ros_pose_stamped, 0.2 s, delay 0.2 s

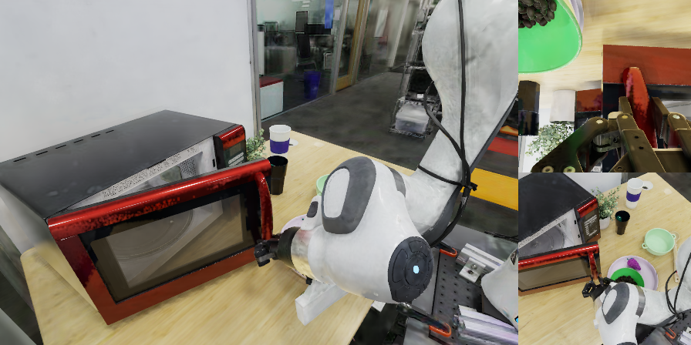R 493 247 118, 73 -29 -61, 37 93 -1, 25. Camera 273 581 554, 50 -69 -53, -81 -58 0
pose: {position: {x: 0.4926, y: 0.2472, z: 0.1181}, orientation: {x: 0.166, y: 0.883, z: -0.086, w: 0.430}}
gripper: {position: 0.0249}

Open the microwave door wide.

pose: {position: {x: 0.4330, y: 0.2983, z: 0.1228}, orientation: {x: 0.207, y: 0.874, z: -0.102, w: 0.428}}
gripper: {position: 0.0000}
